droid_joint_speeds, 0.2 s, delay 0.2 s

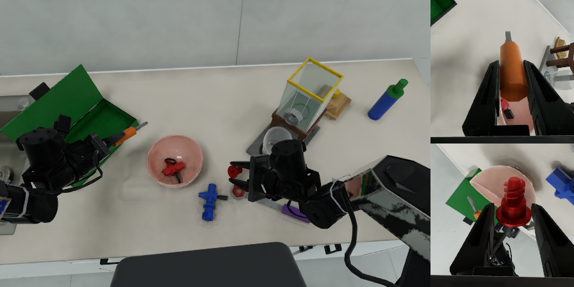R joints 31 110 -38 -42 13 117, 350 -74 91, 50 64 -58, -81 11 -58, 31. L joints -8 110 -42 -49 -28 -41, 444 200 141, 71 -56 -42, -7 -65 76, 22. Camera 98 -2 722, 47 -4 -88, -9 -100 0

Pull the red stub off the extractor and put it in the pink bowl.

[0.00, 0.00, 0.00, 0.00, 0.00, 0.00, 1.00, 0.37, 0.53, -0.31, -0.46, -0.12, 1.16, 1.00]
